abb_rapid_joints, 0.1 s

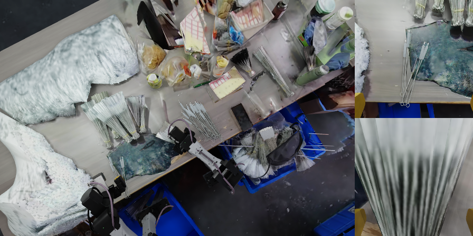R joints 20 95 57 -45 -1 -10, 280 -121 35, 10 7 -99, 50 -86 -1, 92. L joints 14 78 97 -84 6 12, 273 281 297, 45 1 -89, 1 -100 0, 94. Camera 286 -95 1341, 10 -5 -99, -49 -87 0
T_ROB_R: MoveAbsJ [20.2,94.8,56.5,-45.2,-1.0,-9.8], vmax, fine, tool0;
T_ROB_R: g_MoveTo 92.4;
T_ROB_L: MoveAbsJ [14.0,77.7,97.3,-84.1,6.2,12.1], vmax, fine, tool0;
T_ROB_L: g_MoveTo 94.0;

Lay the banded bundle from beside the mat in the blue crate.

T_ROB_R: MoveAbsJ [20.3,97.2,55.2,-43.3,-0.7,-9.7], vmax, fine, tool0;
T_ROB_R: g_MoveTo 92.9;
